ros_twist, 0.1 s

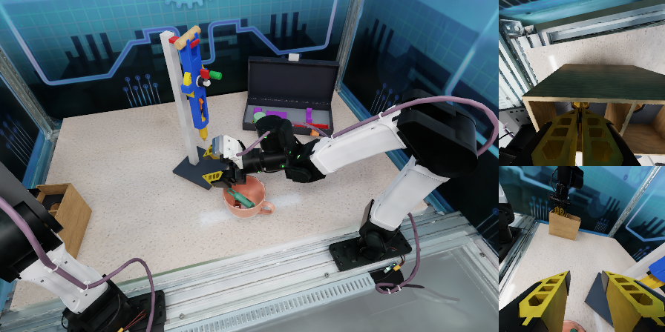R 233 52 184, 31 92 -24, 91 -21 36, 45. L 207 457 117, 1 2 -100, 98 -18 0, 4. Camera -225 73 694, 64 -17 -75, -26 -96 0

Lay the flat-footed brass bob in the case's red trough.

right_twist: {linear: {x: 0.000, y: 0.000, z: 0.000}, angular: {x: 0.00, y: 0.00, z: 0.00}}
right_gripper: {position: 0.046}
left_twist: {linear: {x: -0.002, y: 0.001, z: 0.057}, angular: {x: 0.00, y: 0.00, z: 0.00}}
left_gripper: {position: 0.000}
